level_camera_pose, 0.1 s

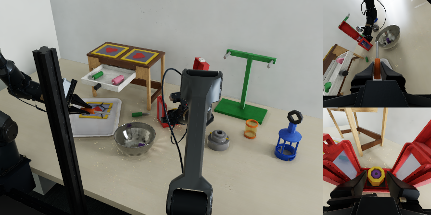R 55 675 994, -32 48 82, 93 1 37, 52. L -253 586 888, 86 49 13, -23 60 -76, 16. Camera 706, 0 54 84, 100 0 0
R514669499468548582593501537052 L437646472586549513477560424016

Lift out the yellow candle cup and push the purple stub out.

R514669499468547582593500536012 L437646472586549513477560424000
